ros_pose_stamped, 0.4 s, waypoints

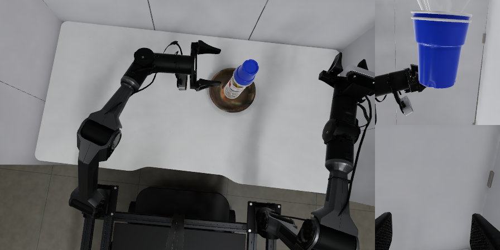R 484 -416 353, 96 -21 -18, -22 -98 0, 58. L 462 -58 268, 8 -99 -10, 99 9 -5, 99. Camera 155 -1 1017, 16 2 -99, 11 -99 0
right_pose: {position: {x: 0.4839, y: -0.4162, z: 0.3530}, orientation: {x: 0.763, y: -0.084, z: 0.637, w: 0.068}}
right_gripper: {position: 0.0578}
left_pose: {position: {x: 0.4615, y: -0.0581, z: 0.2684}, orientation: {x: 0.488, y: 0.558, z: -0.467, w: 0.481}}
left_gripper: {position: 0.0987}

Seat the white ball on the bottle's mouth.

right_pose: {position: {x: 0.4839, y: -0.4161, z: 0.3529}, orientation: {x: 0.763, y: -0.084, z: 0.638, w: 0.067}}
right_gripper: {position: 0.0598}
left_pose: {position: {x: 0.4606, y: -0.0578, z: 0.2662}, orientation: {x: 0.487, y: 0.561, z: -0.469, w: 0.478}}
left_gripper: {position: 0.0994}
